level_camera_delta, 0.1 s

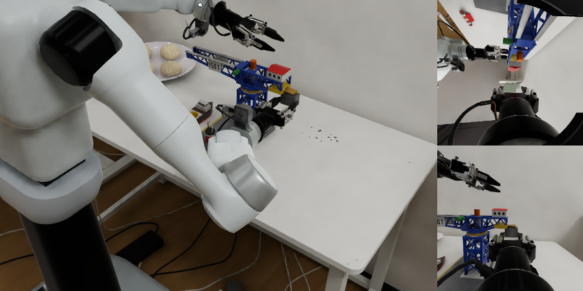R 194 756 1180, 59 4 80, 80 -2 -59, 46. L 151 599 1211, 85 26 -46, 47 0 88, 63. Camera 919, 0 61 79, 100 0 0

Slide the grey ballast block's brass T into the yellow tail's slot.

R500499499500501500496 L500500500500500500499
